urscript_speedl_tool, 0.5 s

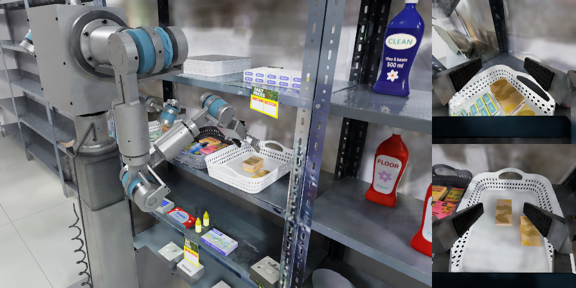R 138 444 1089, 45 66 60, 80 0 -60, 79. L -238 418 1527, -18 35 92, 98 14 14, 84. Camera 551, 0 37 93, 100 -1 0

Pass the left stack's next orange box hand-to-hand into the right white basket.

speedl(in_tool([0.000, 0.000, 0.000, 0.00, 0.00, 0.00]), a=5) # right
rq_move(36) # right
speedl(in_tool([-0.081, -0.010, -0.027, 0.36, -0.36, -0.46]), a=5) # left
rq_move(20) # left
